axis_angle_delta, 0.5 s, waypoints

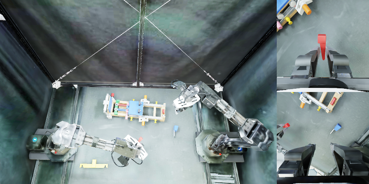R 140 -219 281, -15 20 -97, 42 -87 -25, 31. L 3 -2 109, 38 -10 -92, -66 -73 -19, 11. Camera -215 28 1236, 44 -2 -90, 1 -100 3

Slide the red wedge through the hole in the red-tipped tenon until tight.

right position: -5.2 -1.0 3.7; rotation: -0.16 0.53 -0.83 21.7
left position: 1.7 -1.5 3.3; rotation: 0.24 -0.55 -0.80 22.5; gripper: 0.0
